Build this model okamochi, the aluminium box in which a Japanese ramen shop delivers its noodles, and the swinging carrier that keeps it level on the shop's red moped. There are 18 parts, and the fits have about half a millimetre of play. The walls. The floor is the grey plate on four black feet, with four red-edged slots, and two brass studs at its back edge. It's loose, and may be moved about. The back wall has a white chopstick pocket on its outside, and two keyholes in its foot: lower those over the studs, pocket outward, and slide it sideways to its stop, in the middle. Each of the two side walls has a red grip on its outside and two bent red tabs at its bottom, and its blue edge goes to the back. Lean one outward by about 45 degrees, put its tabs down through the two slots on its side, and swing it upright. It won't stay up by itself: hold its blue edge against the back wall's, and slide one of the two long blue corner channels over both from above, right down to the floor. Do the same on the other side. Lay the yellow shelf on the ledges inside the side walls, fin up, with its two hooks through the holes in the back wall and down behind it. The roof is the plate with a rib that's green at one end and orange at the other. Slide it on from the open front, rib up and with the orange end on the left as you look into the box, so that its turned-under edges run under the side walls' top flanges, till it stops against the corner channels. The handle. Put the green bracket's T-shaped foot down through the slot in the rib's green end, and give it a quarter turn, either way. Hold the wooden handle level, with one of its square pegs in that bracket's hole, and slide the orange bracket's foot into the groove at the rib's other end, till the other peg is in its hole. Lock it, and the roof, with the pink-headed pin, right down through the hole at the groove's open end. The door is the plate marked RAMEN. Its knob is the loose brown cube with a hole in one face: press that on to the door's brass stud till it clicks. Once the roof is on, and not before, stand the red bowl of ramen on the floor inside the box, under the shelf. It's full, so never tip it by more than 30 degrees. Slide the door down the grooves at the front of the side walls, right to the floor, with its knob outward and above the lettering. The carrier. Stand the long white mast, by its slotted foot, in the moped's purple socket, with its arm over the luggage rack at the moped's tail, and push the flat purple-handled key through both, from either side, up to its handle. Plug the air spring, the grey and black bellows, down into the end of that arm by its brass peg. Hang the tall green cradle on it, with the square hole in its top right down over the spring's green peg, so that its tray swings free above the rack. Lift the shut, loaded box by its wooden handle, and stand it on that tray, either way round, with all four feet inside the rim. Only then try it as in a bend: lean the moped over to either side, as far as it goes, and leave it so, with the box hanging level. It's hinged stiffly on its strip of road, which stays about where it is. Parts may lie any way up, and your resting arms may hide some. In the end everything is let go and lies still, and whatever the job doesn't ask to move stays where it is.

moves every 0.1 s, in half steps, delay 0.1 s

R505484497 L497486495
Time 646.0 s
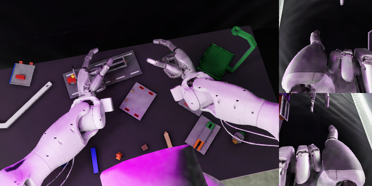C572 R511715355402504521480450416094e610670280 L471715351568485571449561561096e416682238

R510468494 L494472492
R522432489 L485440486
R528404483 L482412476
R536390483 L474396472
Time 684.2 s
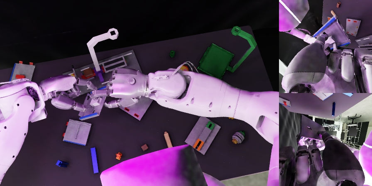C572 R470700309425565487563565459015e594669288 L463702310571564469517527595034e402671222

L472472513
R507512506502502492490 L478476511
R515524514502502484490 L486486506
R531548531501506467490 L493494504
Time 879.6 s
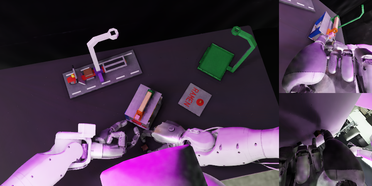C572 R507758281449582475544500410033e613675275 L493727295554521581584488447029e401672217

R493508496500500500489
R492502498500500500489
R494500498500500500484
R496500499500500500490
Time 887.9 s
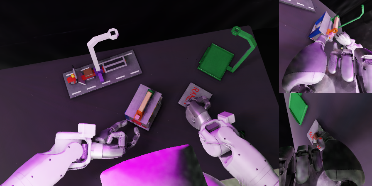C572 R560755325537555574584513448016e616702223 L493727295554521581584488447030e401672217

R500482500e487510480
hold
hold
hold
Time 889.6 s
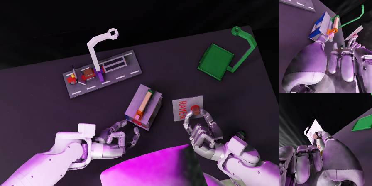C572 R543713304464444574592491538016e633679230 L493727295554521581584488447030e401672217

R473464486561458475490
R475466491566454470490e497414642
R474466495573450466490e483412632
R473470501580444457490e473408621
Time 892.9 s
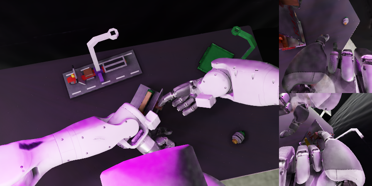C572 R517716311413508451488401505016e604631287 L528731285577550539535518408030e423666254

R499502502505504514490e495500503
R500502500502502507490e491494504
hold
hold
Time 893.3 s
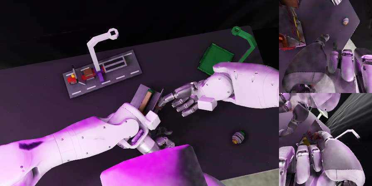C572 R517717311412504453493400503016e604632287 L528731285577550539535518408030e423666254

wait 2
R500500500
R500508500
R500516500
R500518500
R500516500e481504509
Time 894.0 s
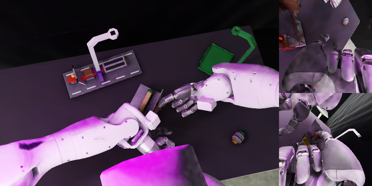C572 R517719311412505453493400503016e603632288 L528731285577550539535518408030e423666254

R500510500e484498506
hold
hold
hold
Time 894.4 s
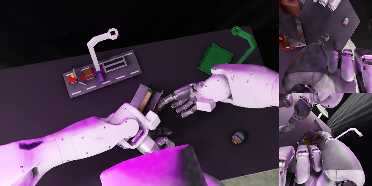C572 R517721311412505453493400503016e601633289 L528731285577550539535518408030e423666254

hold
R500498500498500501490
R500506500
R500518500
R500536500
R501550498
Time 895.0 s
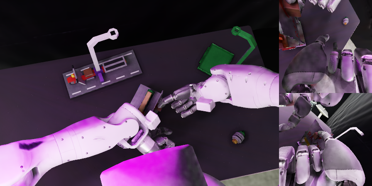C572 R517725311412504453494400504016e599636290 L528731285577550539535518408030e423666254

R499556498
R498556499
R501552498
R501546498
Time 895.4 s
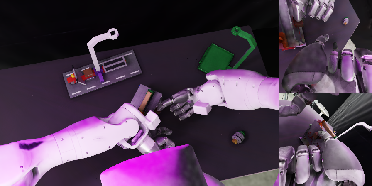C572 R518736311412504453494400504016e596643292 L528731285577550539535518408030e423666254

R499532498
R499520498
R500508500
hold
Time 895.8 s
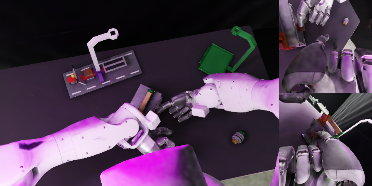C572 R517741311412504453494400504016e594647293 L528731285577550539535518408030e423666254

hold
hold
R500500500500498500514
hold
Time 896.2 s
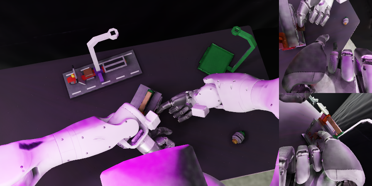C572 R517741311412504453494400504017e594648293 L528731285577550539535518408030e423666254

hold
R501502498500500500492
R500502500500500500491
hold
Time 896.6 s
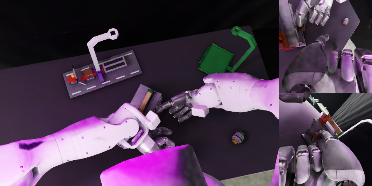C572 R517741311412504452494400504018e593648293 L528731285577550539535518408030e423666254

hold
hold
hold
R503498497500500500515
R505498495500500500515
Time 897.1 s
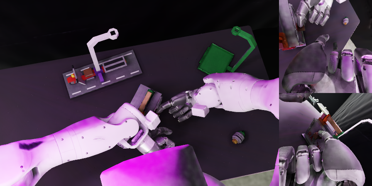C572 R517741310412503452494400504023e593648293 L528731285577550539535518408030e423666254

R506500500500500500508
hold
hold
hold
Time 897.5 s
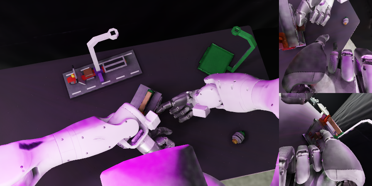C572 R518741310412503452494400504030e594647293 L528731285577550539535518408030e423666254

hold
R511500505
R522500512
R549496519504498499500
R570494525506496500500
R596488520515490498500
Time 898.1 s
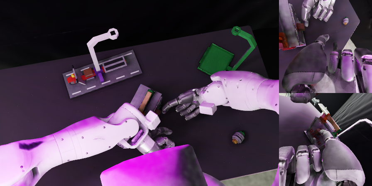C572 R528740314413505451494400502030e599646291 L528731285577550539535518408030e423666254

R616482509524482496500
R623480506530480498500
R626482503534478497500
R626484501536474495500
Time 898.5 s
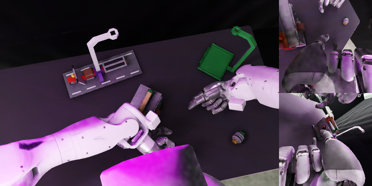C572 R554737315423520440492403479030e610641285 L528731285577550539535518408030e423666254

R624484501538472496500
R625486497542470497500e570494442
R624486494545466496500e569496436
R623490490553462496509
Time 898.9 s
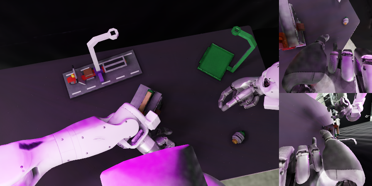C572 R581734313440543432498414448030e624639273 L528731285577550539535518408030e423666254

R622494486559458495509
R606502475564452493511
R589506470570450494508
R556514463572448495510
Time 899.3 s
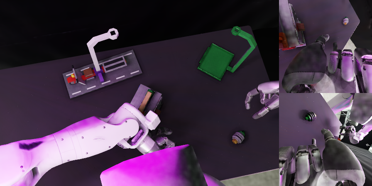C572 R605735308467576444519448417044e636642253 L528731285577550539535518408030e423666254

R528522458572448495507
R494532453578444494500e522556367
R482538437575444491500e509526382
R461534446555458494500
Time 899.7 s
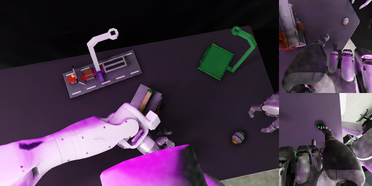C572 R606741298488598484553493416049e643651229 L528731285577550539535518408030e423666254

R448532457543468495500
R458522472527480499500e502480494
R473512484512492501500e504472518
R486506492
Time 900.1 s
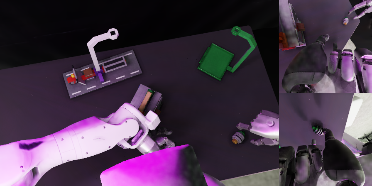C572 R597746291490599503566509425049e643651221 L528731285577550539535518408030e423666254

R497500497
hold
hold
hold
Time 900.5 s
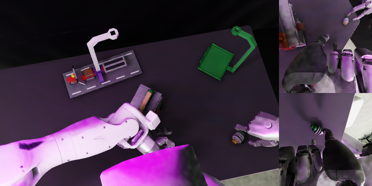C572 R597746291490599504566509425049e643650224 L528731285577550539535518408030e423666254

R498512501500498500500
R497524503502496501500
R495536503
R493544502e495486571
R495534503e493486562
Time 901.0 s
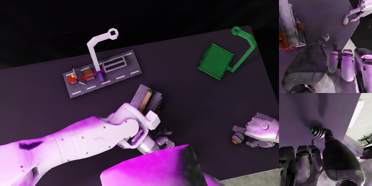C572 R596753292490599505567510427049e643649230 L528731285577550539535518408030e423666254

R496522499
R496510499499500502490
R494504498499500502490
R496502499500500500484
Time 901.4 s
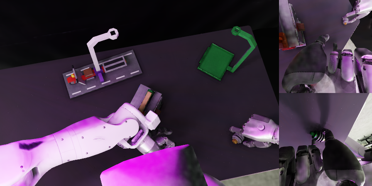C572 R595756291490599504567510427042e642647237 L528731285577550539535518408030e423666254

R496500499500500500489
R498500499500500500486
R500500500500500500487
R500500500500500500487
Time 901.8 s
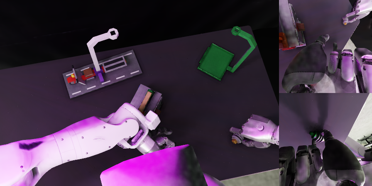C572 R595756291490599504567510427035e643648236 L528731285577550539535518408030e422666253

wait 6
R500484500 L493492511503496497500
R500468500 L486484521508492494500
R475450510507498498490 L469470545514482487500
R450436517514496494490 L457456567520474481500e462468473
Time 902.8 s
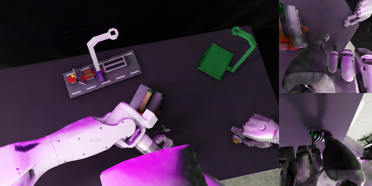C572 R592750292491599506569510428035e643648232 L525727290577543547542521412030e419665251

R432432527519494493490 L446452585527468478500e458466470
R421436532521492491490e500492506 L439448595529464477500
R416436535523492490490e499490525 L436454597530462475500
R416438533525492490490 L436460599530462475500
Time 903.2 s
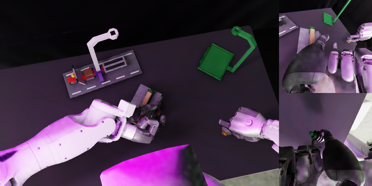C572 R576736298497598521573516434035e643647230 L513716310566517573568528432030e412663244

R416438535525490490490 L436464599529462477500
R415438537525490490490 L435468601531462479500
R415438539526490488490 L435476601530460481500
R415440539526490488490 L435480601529460483500
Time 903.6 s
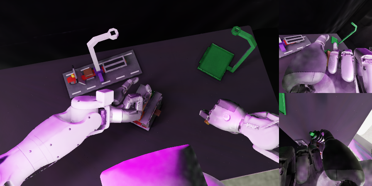C572 R558723306503592539579522442035e641646241 L499709332543489590588528462030e411667241

R415440539528488489490 L438486599528462487500
R415440539528488489490 L440492598527464491500
R414440541528488489490 L453498582522470494500
R414442543528488489490 L461502568518476495500e536536518
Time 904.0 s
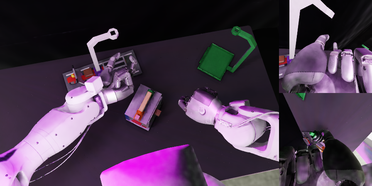C572 R540710315506581558585526454035e633642260 L486707353516468594596525492030e416673244

R415442545528490487490 L475504545511484497500e528528512
R415442545528488487490 L487506525506490500500
R415444547530488488490 L495502511
R414446549532488488490e409446567
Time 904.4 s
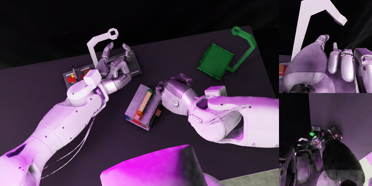C572 R523698325508566574591526467035e618635277 L482707360508463592597524502030e421677247

R415448552533486486490e402434556
R417448554533486484490
R416450556535486485490
R418452557537486485490
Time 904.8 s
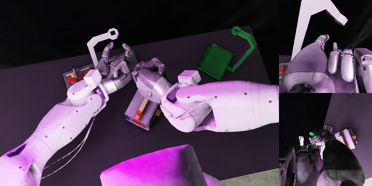C572 R505688337506545589596522483035e598625287 L482707360508463592597525502030e421677247

R420456559537486485490e392442514
R421458561538486483490e387438504
R422458566540484482490
R423464568540484482490
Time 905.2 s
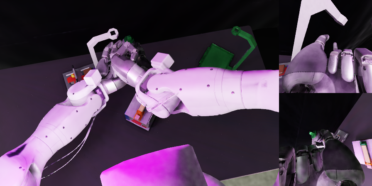C572 R488679351500517599599513498035e578617290 L482707360508463592597525502030e421677247

R444484555533488486490
R460500541523490490490
R480518519512494495490
R493526502e464500494
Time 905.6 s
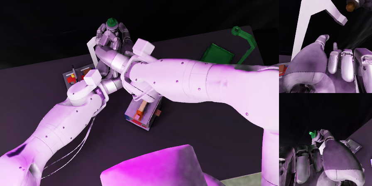C572 R480678360493499600600505507035e562615289 L482707360508462592597525502030e421677247

R500516500e477496494
hold
hold
hold
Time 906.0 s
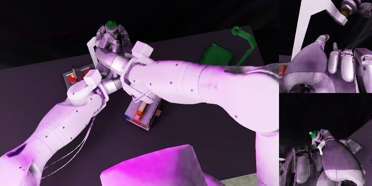C572 R480680360493499600600505507035e559615288 L482707360508462592597525502030e421677247

R501498502502504501490
R501496502502508501490
R500504500
R499510502
R499514502
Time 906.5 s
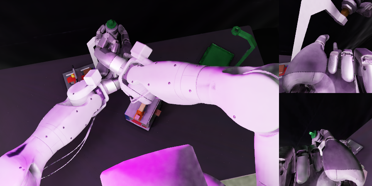C572 R480681361496498600600505504035e558615288 L482707360508462592597525502030e421677247

R500514500
R502514501e488504499
R500514500e488502499
R501510498
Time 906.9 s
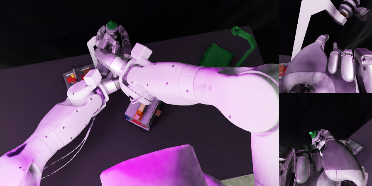C572 R480682361496497600600505504035e557617289 L482707360508462592597525502030e421677247

R501510496
R501510496
R501510498
R501510498
R501510496
R501510496
R501510496
R501510496
R501510498
R501510498
R501510496
R501510496
R500504500
R499500502493502496490
R499508502495502496490
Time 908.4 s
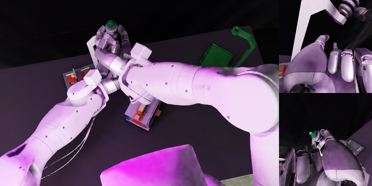C572 R480682361497499600600504503035e556617289 L482707360508462592597525502030e421677247

R500514500
R501514498
R501512496
R501512496
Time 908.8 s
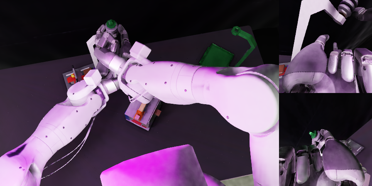C572 R479682362497498600600505503035e556616288 L482707360508462592597525502030e421677247

R501512496
R501512496
R501512496
R501512496
R501512496
R501512496
R501512496
R501512496
R501512496
R501512496
R501502498
R500494500494500498490
R499490502
R501484504
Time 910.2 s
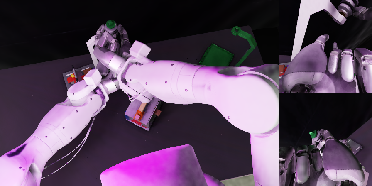C572 R479682362497500600600504503035e556615288 L482707360508462592597525502030e421677247

R501490502
hold
hold
hold
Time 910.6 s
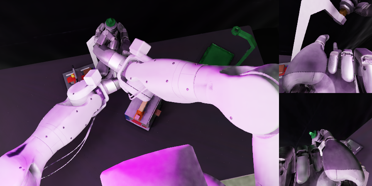C572 R479680362497500600600504503035e557614288 L482707360508462592597525502030e421677247

R501498498500502500490
R501496496502504501490
hold
hold
hold
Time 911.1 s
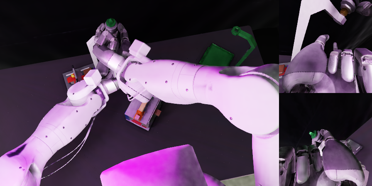C572 R479680362498500600600504502035e556614288 L482707360508462592597525502030e421677247

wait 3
R500506500
R500510500
R500514500
R500514500
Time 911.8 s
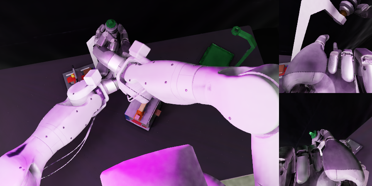C572 R479682362498500600600504502035e556615288 L482707360508462592597525502030e421677247

R500514500
R500514500
R501512498
R501510498
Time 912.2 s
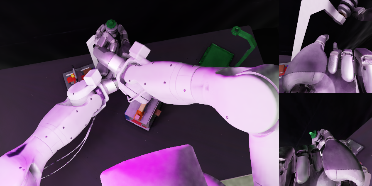C572 R479682362499498600600505501035e556617288 L482707360508462592597525502030e421677247

R501510498
R501510496
R501510496
R501510496
R501510498
R501510498
R501510496
R501510496
R501508496
R501508498
R501510498
R501510498
R500504500
R499500502492500498490
R500506500492500498490
R500514500
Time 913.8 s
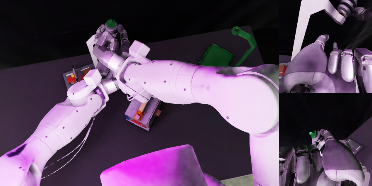C572 R479682362499501600600504501035e556616288 L482707360508462592597525502030e421677247

R500512500
R501510498
R501510496
R501510496
R501510496
R501510498
R501510498
R501508496
R501508496
R501508498
R502508499
R502508499
R501508498
R501508498
R501508498
R501506498
R501506498
R500504500
R499500502496498499490
R500504500
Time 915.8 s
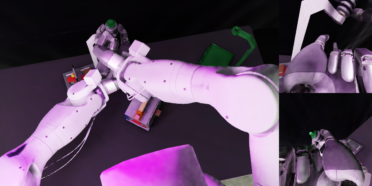C572 R479683363498502600600504502034e556617288 L482707360508462592597525502030e421677247

R500510500
R500508500
R501508498
R501508498
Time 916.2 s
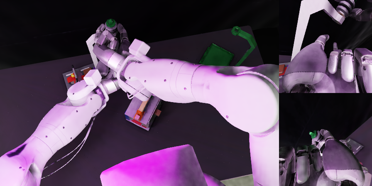C572 R479683363498501600600505502034e556616288 L482707360508462592597525502030e421677247

R501508498
R501508498
R501508498
R501508498
R501508496
R501508496
R501508498
R501508498
R501508498
R501508498
R501498498
R500490500
R499484502
R501480504
R501482504
